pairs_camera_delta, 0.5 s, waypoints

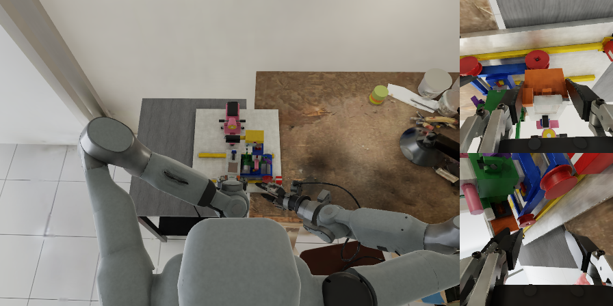R 107 130 1210, -67 -20 71, 41 70 59, 57. L 9 85 1199, 2 -19 98, -100 -4 2, 52. Camera 1229, -1 -40 -91

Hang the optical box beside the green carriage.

R: position x=+0 y=+0 z=+0 grip=-1 | L: position x=+1 y=-12 z=+6 rotation rx=+0.7 ry=+0.3 rz=-0.7 grip=-41
